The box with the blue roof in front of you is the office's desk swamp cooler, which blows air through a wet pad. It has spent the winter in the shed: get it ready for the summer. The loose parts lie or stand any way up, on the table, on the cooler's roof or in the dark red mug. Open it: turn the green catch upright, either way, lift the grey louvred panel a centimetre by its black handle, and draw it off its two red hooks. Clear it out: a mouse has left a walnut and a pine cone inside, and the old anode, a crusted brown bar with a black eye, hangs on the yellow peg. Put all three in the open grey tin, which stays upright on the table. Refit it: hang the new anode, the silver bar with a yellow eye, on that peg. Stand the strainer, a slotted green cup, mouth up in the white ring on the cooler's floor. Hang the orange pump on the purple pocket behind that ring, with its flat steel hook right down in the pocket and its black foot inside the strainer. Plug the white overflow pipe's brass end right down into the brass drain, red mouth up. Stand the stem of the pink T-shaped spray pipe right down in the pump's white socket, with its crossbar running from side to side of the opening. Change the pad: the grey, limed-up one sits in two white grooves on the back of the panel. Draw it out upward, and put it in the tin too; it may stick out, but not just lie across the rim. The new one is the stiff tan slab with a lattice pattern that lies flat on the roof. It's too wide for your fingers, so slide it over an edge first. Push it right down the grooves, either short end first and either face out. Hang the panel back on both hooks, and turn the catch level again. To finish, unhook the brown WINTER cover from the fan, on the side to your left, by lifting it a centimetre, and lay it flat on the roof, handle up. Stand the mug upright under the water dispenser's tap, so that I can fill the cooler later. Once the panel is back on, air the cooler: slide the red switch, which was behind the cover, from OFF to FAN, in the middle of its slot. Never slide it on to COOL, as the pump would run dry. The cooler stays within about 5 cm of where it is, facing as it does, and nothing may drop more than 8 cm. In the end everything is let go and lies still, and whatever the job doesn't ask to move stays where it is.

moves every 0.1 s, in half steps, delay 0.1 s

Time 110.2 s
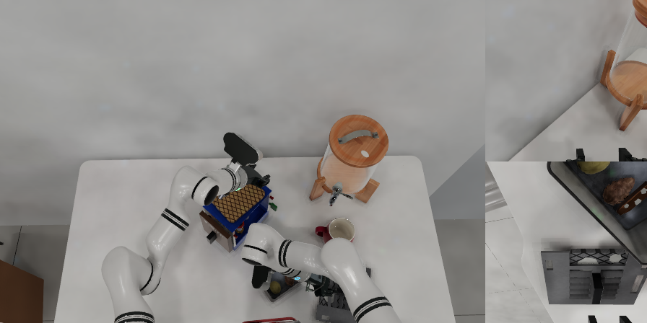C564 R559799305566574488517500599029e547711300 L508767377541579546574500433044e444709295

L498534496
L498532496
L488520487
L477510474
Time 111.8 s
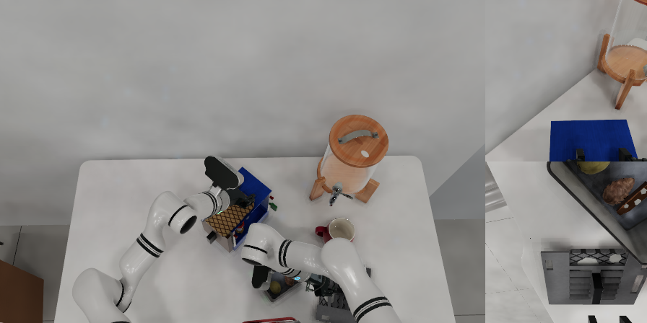C564 R559799305566574488517500598029e547711300 L497771364542578546574500433044e428718286

L480510484
L484512486
L489512489
L491510493
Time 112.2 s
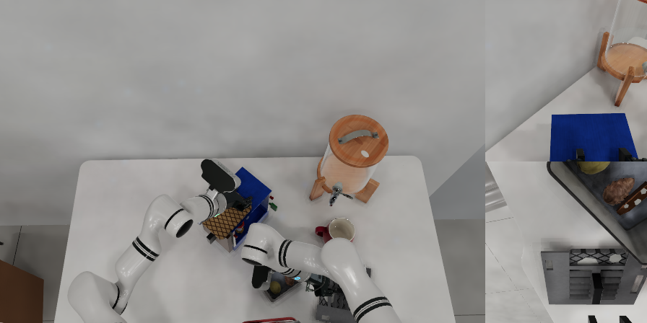C564 R559799305566574488517500598029e547711300 L496772362542578546574500433044e426718285

L491510495
L491510495
L493508495
L496506496
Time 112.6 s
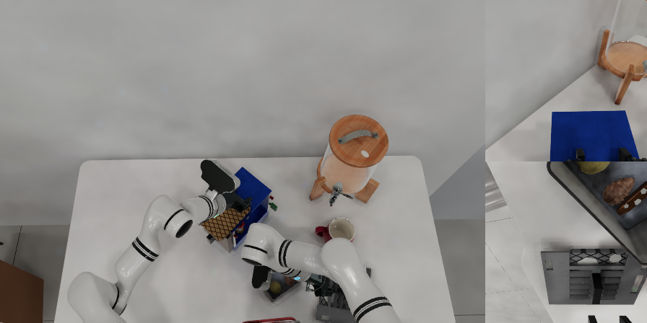C564 R559799305566574488517500598029e547711300 L495773362541579546574500433044e426718285

hold
hold
hold
R516532498
R534566494
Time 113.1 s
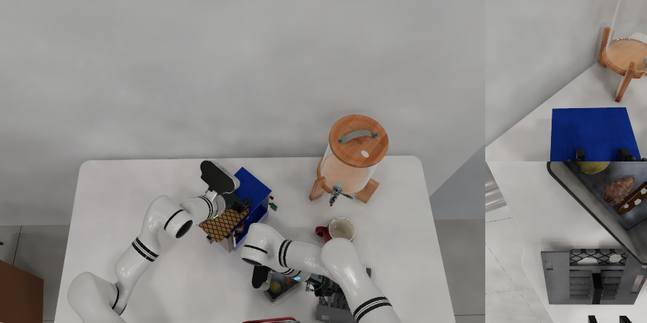C564 R559801305566575489517500598029e548713299 L495773362541579545574500433044e426718285

R541576489
R541570489
R537554492
R533542492e520540482
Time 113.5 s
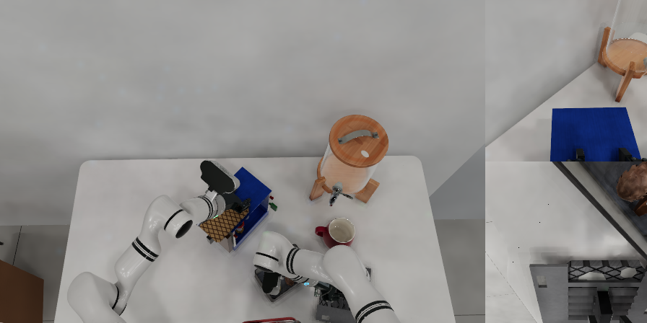C564 R567815304566575488517500598029e551720297 L495773362541579545574500433044e426718285

R517522494e513528486
R505510491
R498502496
hold
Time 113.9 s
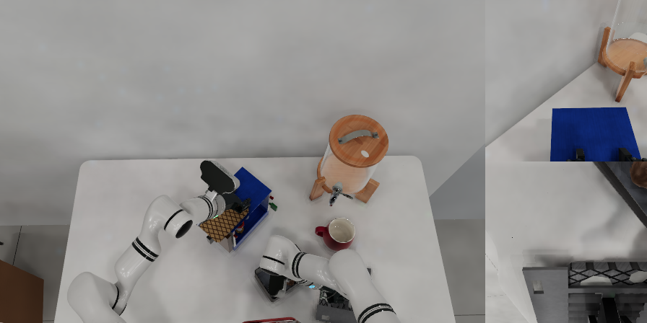C564 R570817303566574488517500598029e553723295 L495773362541579545574500433044e426718285

hold
R500502500500500500471 L500500500500500500478
R500502500500500500471 L500500500500500500478
R500500500500500500483 L500498500502500498486
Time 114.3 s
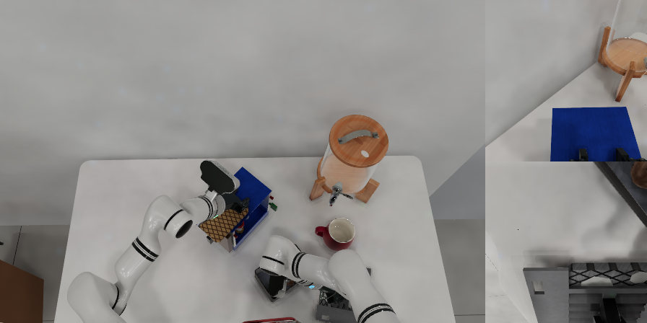C564 R570817303566574488517500598014e553723295 L494773362541579545574500433025e426719285

R500500500500500500487
R500500500500500500487
R500500500500500500487
hold
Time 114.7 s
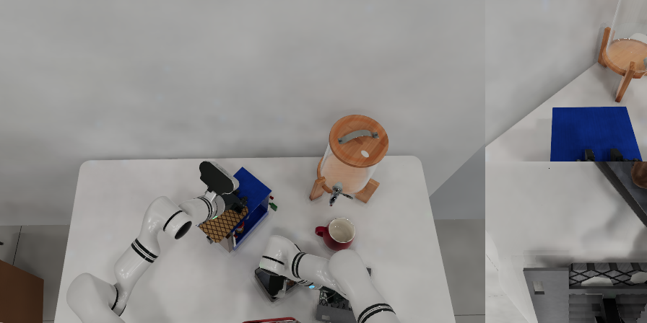C564 R570817303566574488517500598014e555722296 L494773361541579546574500433023e426718285

R500466500 L509468505500498498500
R500432500 L515436508498498496500
R499422510510500513490 L547440469487492477500
R496434519519500528490 L570468422477482460500
R488444534522500538490 L580500390472484453500
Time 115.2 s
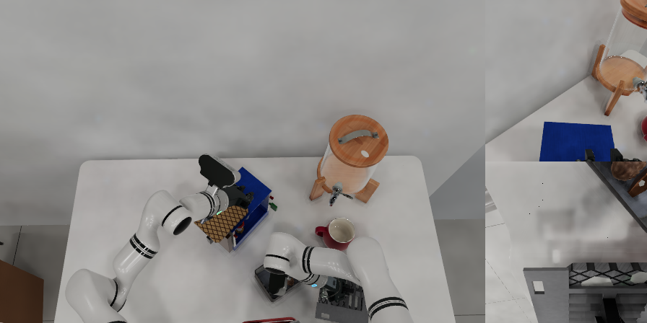C564 R568805304557582493518495598014e566714301 L503763355550575543578482440023e426720283

R477450549527500541490 L578512390474486451500
R461444565529502543490e596458495 L574518393472488447500e510604410
R453438568529502543490e587462488 L574518393472490445500e522606389
R449432568529504543490 L561518413476492452500
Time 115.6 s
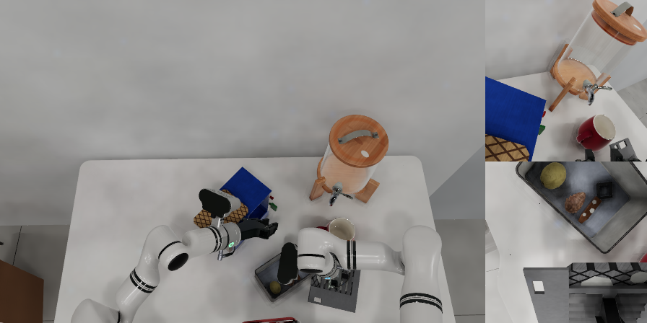C564 R561796314534594508522484596014e584705302 L516765336569563536571450451023e426733272

R451428562527504543490 L547514432482494464500
R463442548522504536490 L523506469490496481500
R476458535517504526490 L509500489497498492500
R490480517510502513490 L502496502
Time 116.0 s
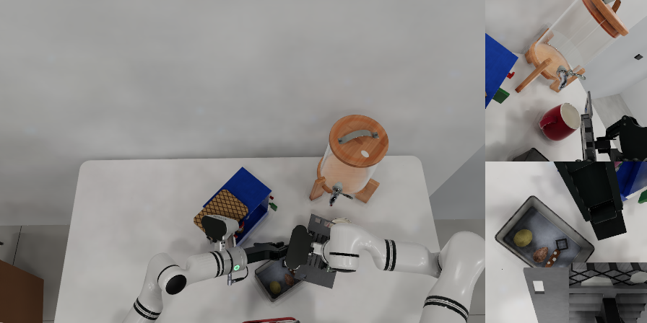C564 R552784324508597523530475592014e598698299 L524767325580552532561432459023e429744258

R499492508 Le488494503
Le489492505
R500498504
R500498504
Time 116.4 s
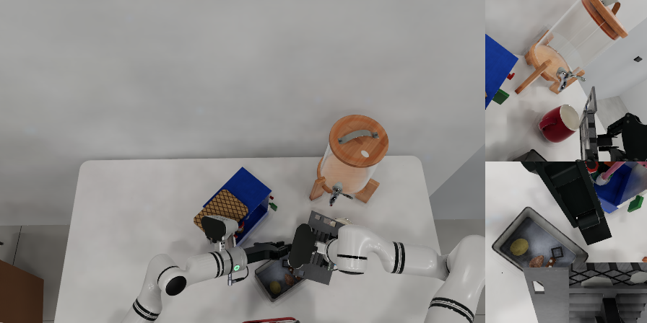C564 R551782325504596526531474591014e601698297 L524767325580551533560431459023e428743258

R500498504
hold
hold
hold
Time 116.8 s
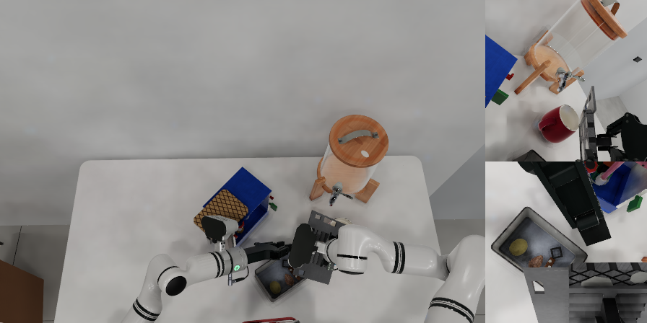C564 R551782326504596526531474591014e601698297 L524767325580551533560431459023e428743258

hold
hold
L525518511
L551536522
L557534520
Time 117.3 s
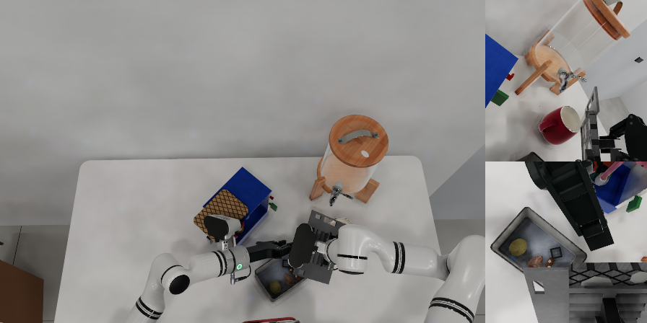C564 R551782326504596526531474591014e601698297 L528771327579551533561432460023e430743260

L548524517498500498500e523494530
L538520514e511490529
L530518515
L517510510
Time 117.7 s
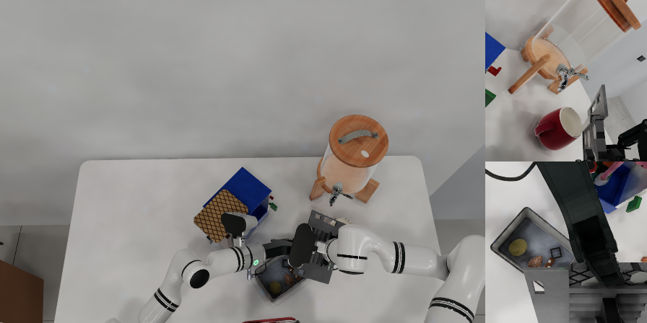C564 R551782326504596526531474591014e601698297 L536776330580551532560431461023e435743264

L510502501
hold
hold
hold
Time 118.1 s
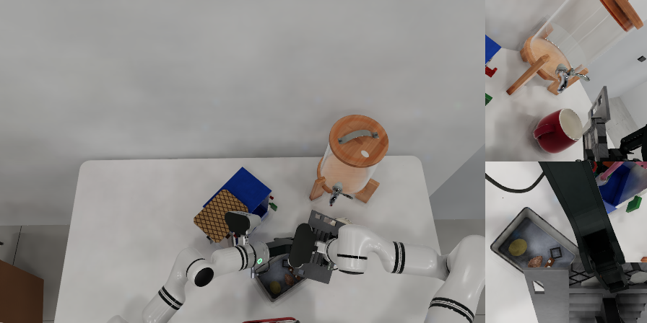C564 R551782326504596526531474591014e601698297 L537776331580551532560431460023e436743265

L500500500500500500477
L500500500500500500477
L500502500500500500488
L500502500500500500491
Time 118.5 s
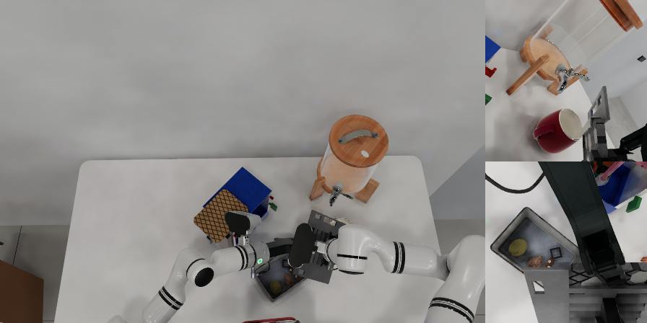C564 R551782326504596526531474591014e601698297 L538776331580551532560431460010e436743265

L500500500500500500491
L500500500500500500491
L484488500
L470474501
L450456506
L442446505e447470510
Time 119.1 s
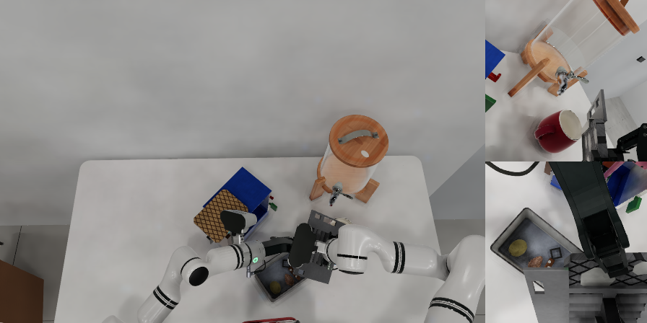C564 R551782326504596526531474591014e601698297 L534772331580551532560431460010e433742265

L432438506e441464511
L426434506
L424442509503504506491
L422452509503508510491
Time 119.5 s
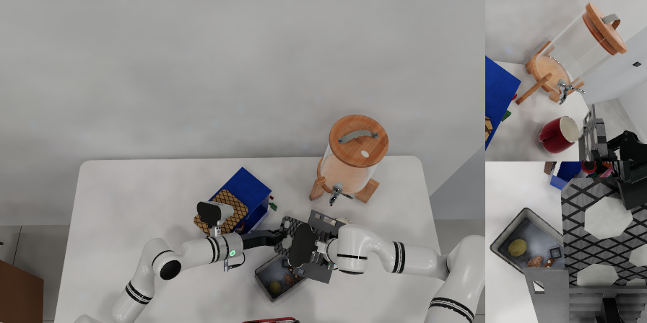C564 R551782326504596527531473591014e601698297 L518759332580551531560431460010e422734268

L454498501505522526491
L487540493508536539491
L510554485509544545491
L511550489509544545491
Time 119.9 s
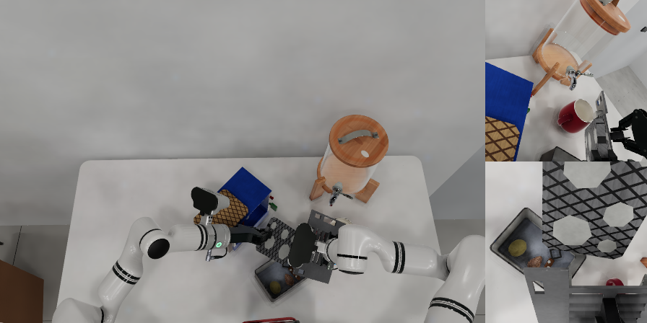C564 R551782326504596527531473591014e601698297 L513764331571569518564449443010e421723278

L511554489511542545491
L513556488511540545491
L515570488508532533491
L515580492505524524491
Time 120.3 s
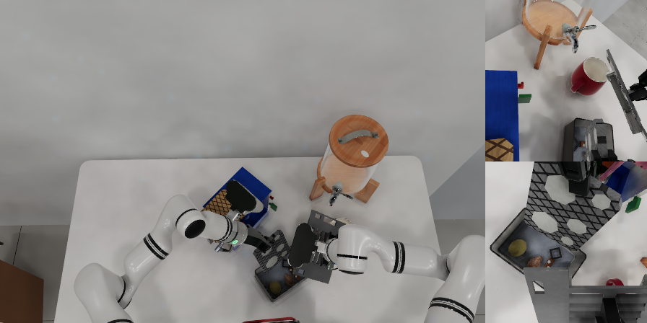C564 R551782326504596527531473591014e601698297 L514777329550586506557472423010e432716288

L509576491501512512491
L511558493e521538486
L507552493e512540483
L507550489
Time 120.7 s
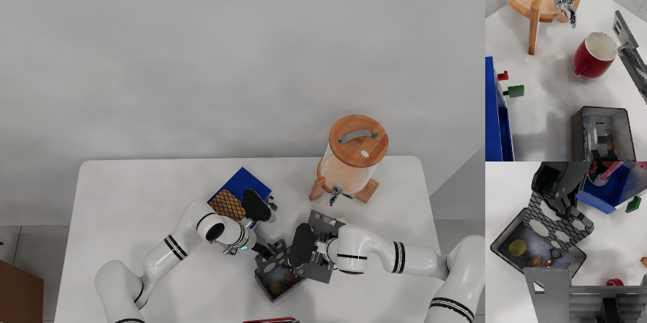C564 R551782326504596527531474591014e601698297 L515791327546589504555476420010e438720289

L505526493
L502506500
L502498504
hold
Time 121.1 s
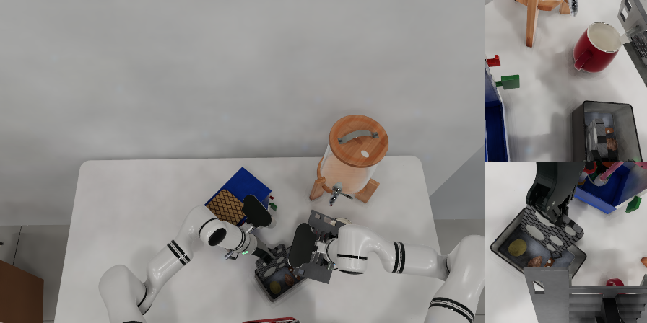C564 R551782326504596527531474591014e601698297 L516795326546589504555475420010e439723287

L502498502
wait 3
L502498500500500500514
L502500500500500500513
L500500500500500500510
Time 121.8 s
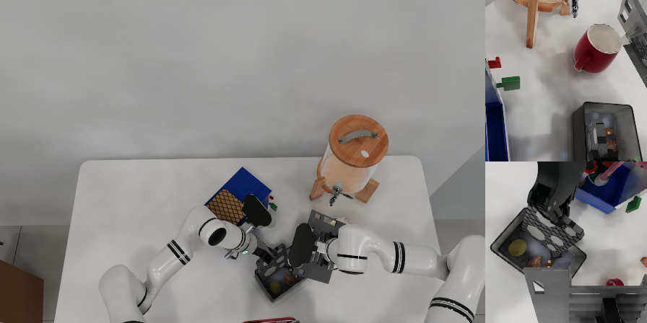C564 R551782326504596527531474591014e601698297 L516795327546589504555475420020e439723287

hold
hold
hold
hold
L481466496502500500500
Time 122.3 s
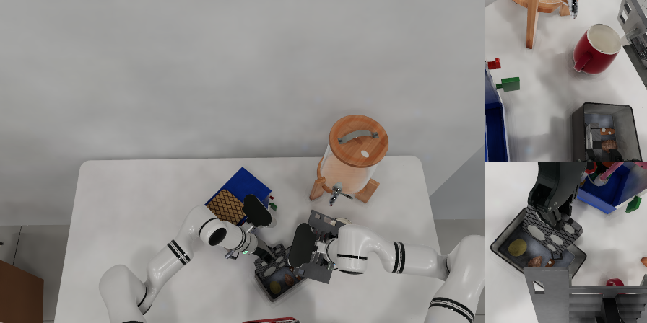C564 R551782326504596527531474591014e601698297 L516795327546589504555475420021e436722287

L463432494506502499500
L451440495532514496500
L449464490556526494500
L441488480564528495500
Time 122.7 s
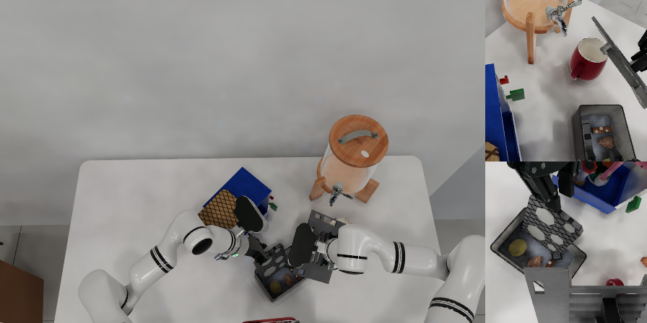C564 R551782326504596527531474591014e601698297 L510783324551584517544492410021e425723279

L436496485564524495500
L430504486562522497500
L424506488564520497500e430524327
L414506490564516499500e440496328
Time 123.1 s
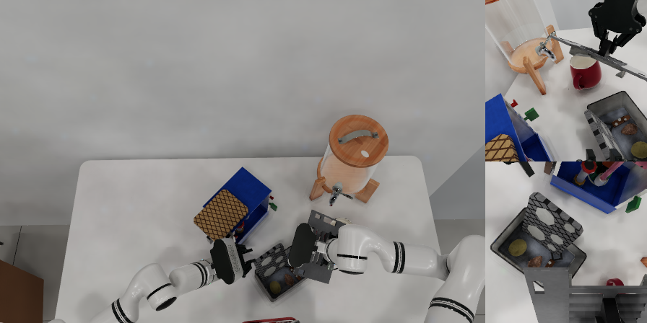C564 R551782326504596527531474591014e601698297 L498781322560567544524537410021e407726255

L408506490562512499500
L405500499561510503500
L430498506536502502500
L429488510543504505500
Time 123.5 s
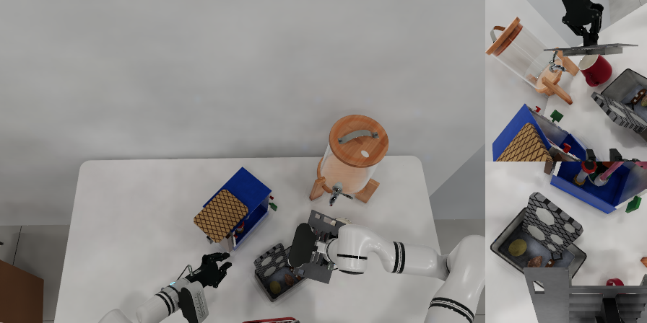C564 R551782326504596527531474591014e601698297 L482782320563547561518568429021e397719237

L421476515563510509500
L405476515572510514500
L420466519574510514500
L430470518570510514500
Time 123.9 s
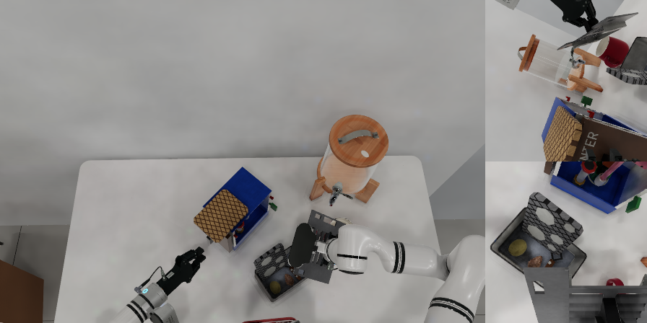C564 R551782326504596527531474591014e601698297 L464777324565520574507595469021e397718239

L453476515557508510500
L473480513545506507500
L495488507523504503500
L502494504506502499500
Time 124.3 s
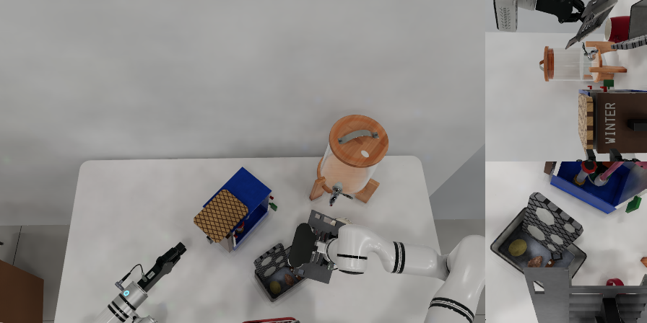C564 R551782326504596527531474591014e601698297 L457774327567501574499600499021e402726241

L504496500
hold
hold
hold
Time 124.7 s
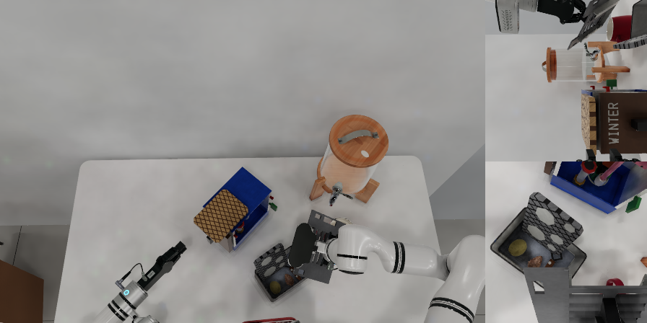C564 R551782326504596527531474591014e601698297 L457773327567500574500600500021e403728242

hold
L531500521
L561500541
L570498548
L562500545
L549500541
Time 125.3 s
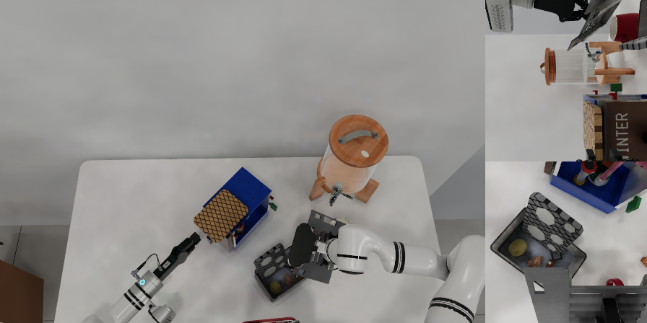C564 R551782326504596527531474591014e601698297 L469774336567500574500600500021e405730246

L538498536
L519498522
L507500507
hold
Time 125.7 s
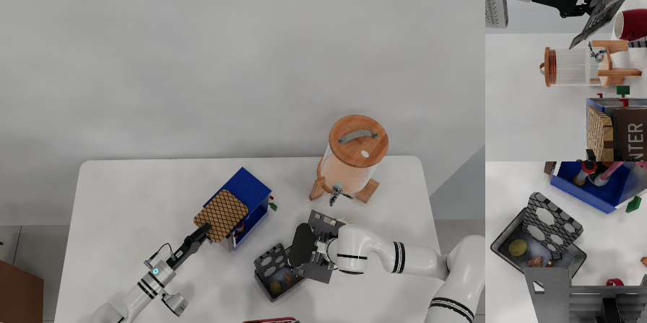C564 R551782326504596527531474591014e601698297 L474773340568500574500600500021e407731249

hold
hold
L498502502500498502479
L498502502500498502479
L498500500500500500489
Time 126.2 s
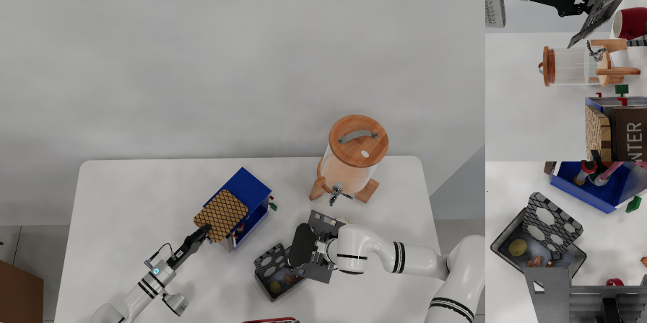C564 R551782326504596527531474591014e601698297 L474774340567501574499600500010e407731249

L500498500500500500491
L502498500500500500491
L500498500500500500491
L496480484501508506491
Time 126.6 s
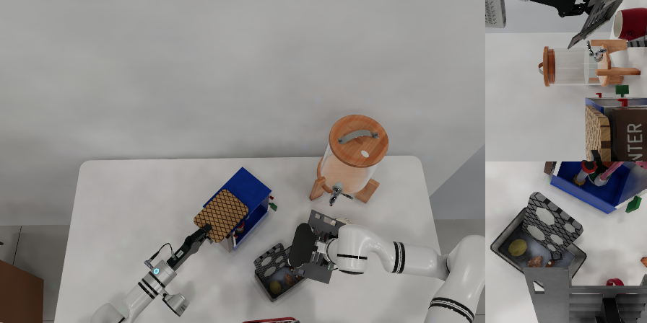C564 R551782326504596527531474591014e601698297 L474773340567500574500600500010e406729249

L496460468502516514491
L523462475503532528491
L551474488503544540491
L566470499505548544491
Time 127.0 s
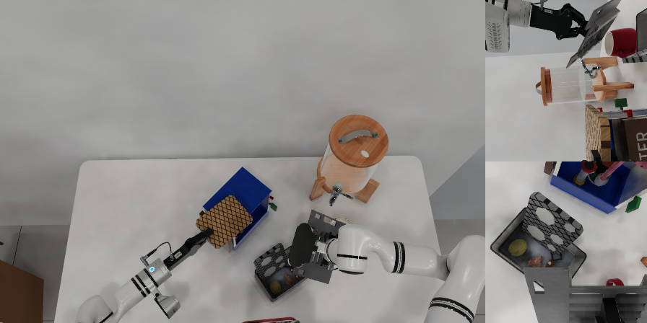C564 R551782326504596527531474591014e601698297 L479767335580513559483599502010e401717255

L566468499507548543491
L566470499507550543491
L568468500507550543491
L571466502507550543491
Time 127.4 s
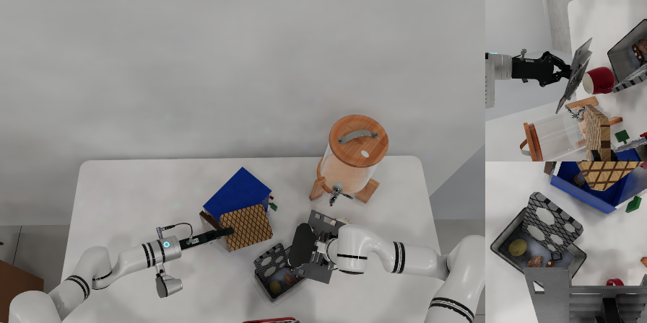C564 R551782326504596527531474591014e601698297 L492763334588537529458590513010e404697273

L570466500507552542491e578416584
L574464498509552541491e593434574
L576472493509552541491
L575488487505538528491
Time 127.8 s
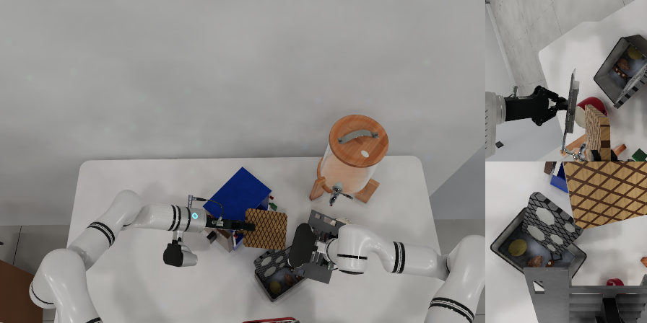C564 R551782326504596527531474591014e601698297 L505757334578562502441573533010e420683288

L577502485504524516491
L543512485501512508491
L515502494e506510503
Le492510499
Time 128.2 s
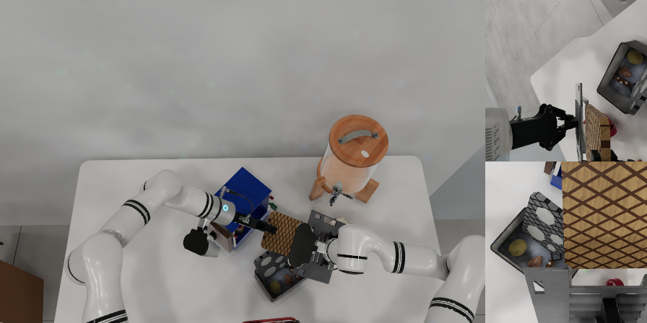C564 R551782326504596527531474591014e601698297 L515757332574567495440569540010e431679294

hold
hold
hold
hold
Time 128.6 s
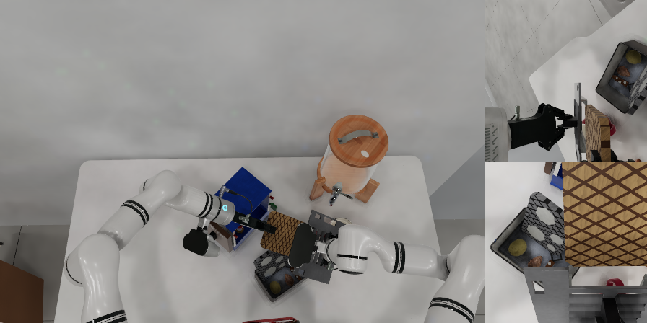C564 R551782326504596527531474591014e601698297 L515757332574568495440569540010e430680294

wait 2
L506504499
L512506499
L516506498
L516504498
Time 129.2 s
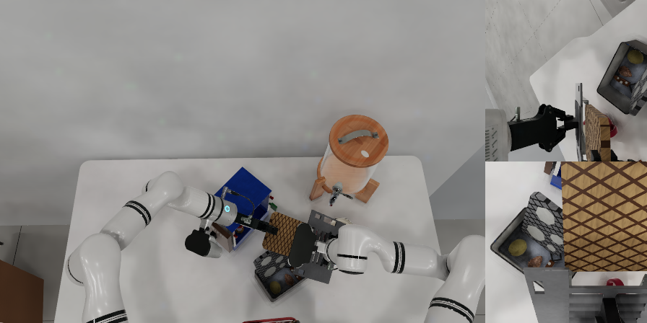C564 R551782326504596527531474591014e601698297 L517758332574567495440569540010e431681294

L516510498e496524500
L514514500e494532501
L516522498
L522524498
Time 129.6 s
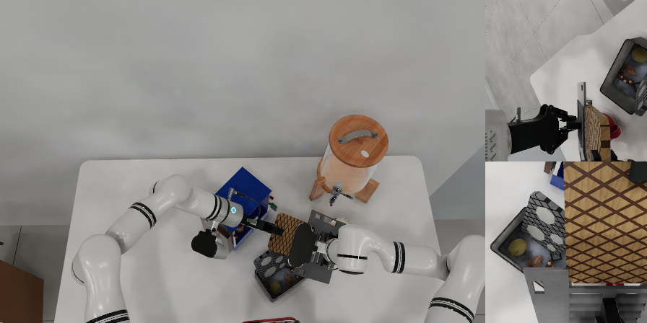C564 R551782326504596526531474591014e601698297 L520760331574568495440569541010e432685295

L536532498
L544542499
L548546497
L544542497e529542507
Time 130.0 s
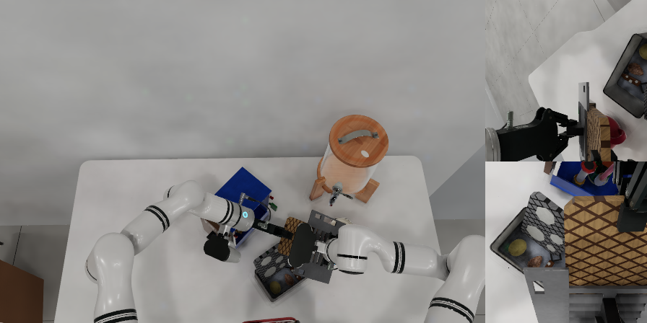C564 R551782326504596527531474591014e601698297 L528768331574567495440569540010e437690297

L530528499e518534502
L524524499
L522522500
L522520500
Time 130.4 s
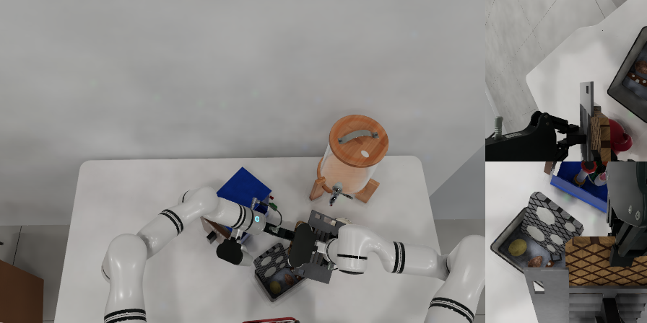C564 R551782326504596526531474591014e601698297 L534773330574567495440569540010e441696297

L516518500
L514514500
L508508501
L506506501
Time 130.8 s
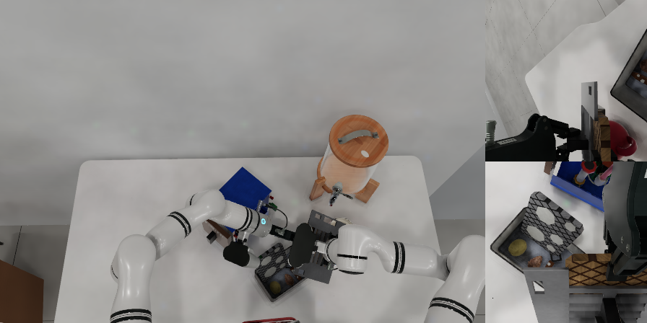C564 R551782326504596526531474591014e601698297 L537776330574567495440569540010e444698298

L508510501
L510512501
L510512501
L506506501
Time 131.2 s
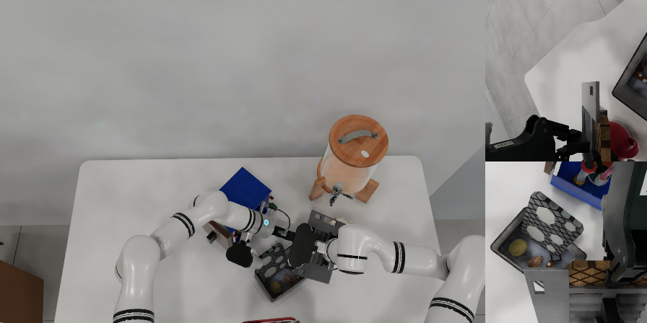C564 R551782326504596526531474591014e601698297 L539777330574567495440569540010e446700298

Le498510498
Le496510498
hold
hold
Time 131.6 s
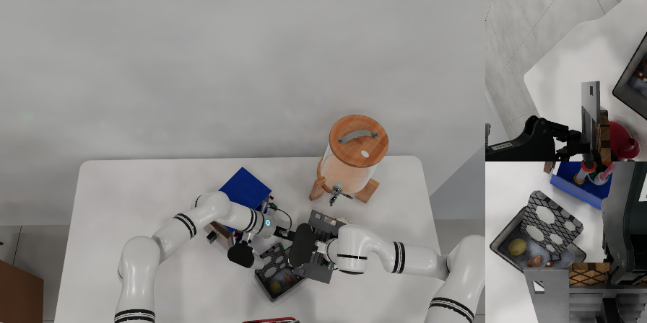C564 R551782326504596527531473591014e601698297 L539777330574567495440569541010e446701297

hold
hold
hold
L500502502502500502514
L500502502500500500513
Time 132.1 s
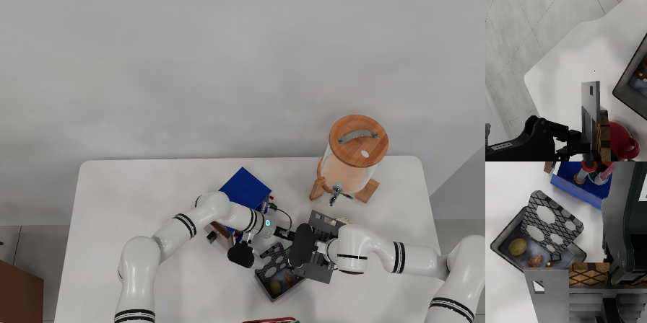C564 R551782326504596526531474591014e601698297 L539778330573568495440569541011e446701297

L498500500500500500510
hold
hold
hold
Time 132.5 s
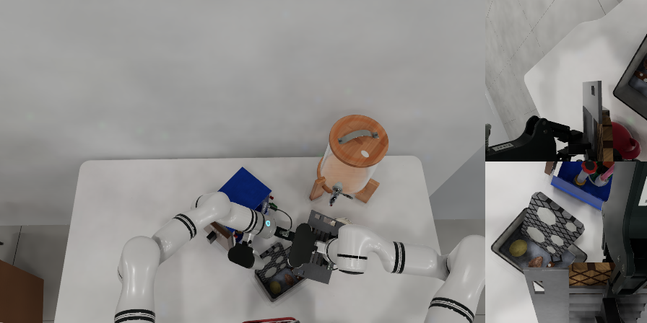C564 R551782326504596526531474591014e601698297 L539778330574568495440569541021e446701297

hold
L472476503
L446450504
L417452495487474495500
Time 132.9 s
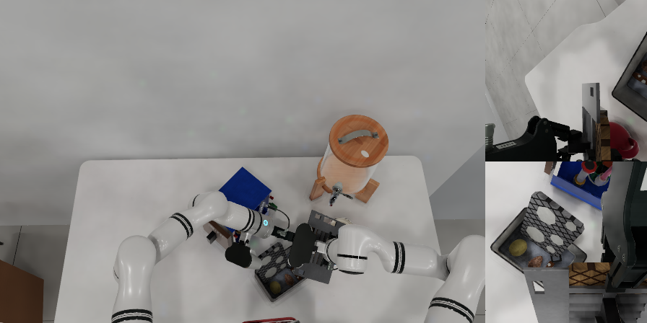C564 R551782326504596526531474591014e601698297 L534773330573568494440569541021e438698295

L405466481473448491500
R466482506504510516490 L391506464464436486500
R433466512506520534490 L391526462462432482500
R414460524509528547490 L390554450457432479500
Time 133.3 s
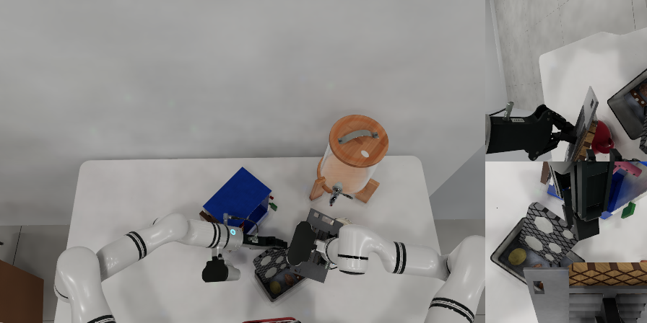C564 R544778327495596529540475588014e601699296 L516772322579560510440580497021e415696284

R417462530508536549490 L392560452457430477500
R417464546506536552490 L394570452455432475500
R414466556504534554490 L396570453455432473500
R425506547510520551490e515592452 L397570457452434469500
